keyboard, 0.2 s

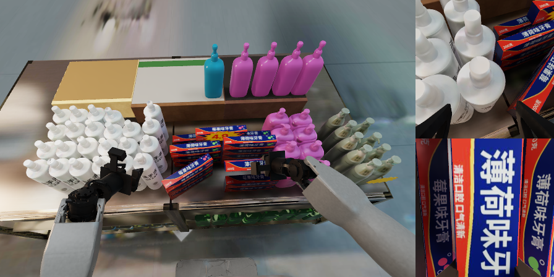R 224 739 335, -30 83 46, -7 -50 86, 32. L -252 649 273, 23 65 72, 95 -1 -30, 64. Base. Head 0 58. Camera 937, 0 85 52, 100 -1 0

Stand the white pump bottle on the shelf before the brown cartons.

R> d2 f16 s19 k10 l1 x16 L> d4 f18 w21
